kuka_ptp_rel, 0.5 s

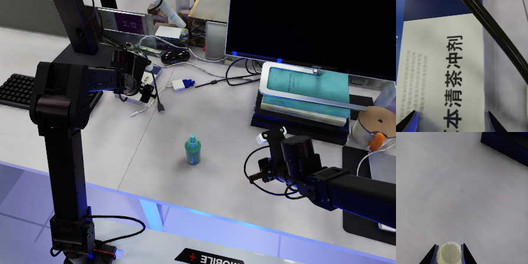R joints 33 83 35 5 1 -1, 311 -103 52, 59 38 -71, 55 -84 0, 20. L joints 5 118 81 -9 -1 18, 537 349 23, 63 6 -78, -16 -97 -20, 56. Camera -121 0 725, 59 12 -80, 20 -98 0

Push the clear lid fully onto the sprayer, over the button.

R: PTP_REL {A1 0.25, A2 -2.59, A3 2.75, A4 -5.49, A5 0.17, A6 0.18}
R: GRIP(0.0)
L: PTP_REL {A1 0.07, A2 0.06, A3 0.20, A4 -0.31, A5 0.39, A6 -0.11}
L: GRIP(55.8)
